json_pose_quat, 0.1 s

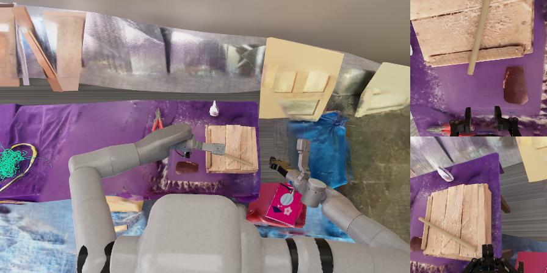R 339 -285 169, 64 33 -70, 2 -91 -41, 0. L 406 56 132, 20 -5 -98, -97 13 -21, 38. Camera 51 -15 1337, 32 0 -95, -1 -100 -1
{"right": {"position": [0.339, -0.285, 0.169], "rotation": [0.201, -0.919, 0.064, -0.334], "gripper": 0.000}, "left": {"position": [0.406, 0.056, 0.132], "rotation": [0.060, -0.655, 0.749, -0.087], "gripper": 0.038}}

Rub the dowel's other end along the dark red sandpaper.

{"left": {"position": [0.399, 0.121, 0.148], "rotation": [-0.040, -0.719, 0.679, -0.140]}}
